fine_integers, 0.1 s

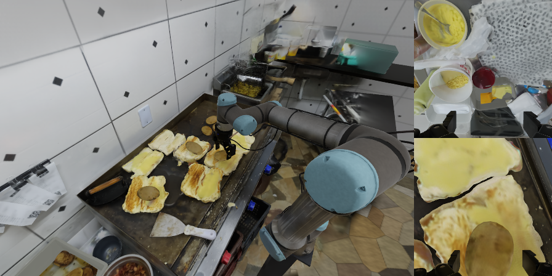R 439 -610 212, -1 0 -100, -93 37 1, 83. L 377 575 431, 51 0 -86, -3 100 -1, 87. Camera 147 8 904, 40 -64 -65, -85 -53 1
43925,-61009,21241,17540,-25997,-59,8291,37725,57480,43073,-376,26105,-65,8705

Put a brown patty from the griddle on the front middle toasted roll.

46042,-63629,24270,17710,-25885,-46,8331,37725,57480,43075,-376,26105,-65,8702
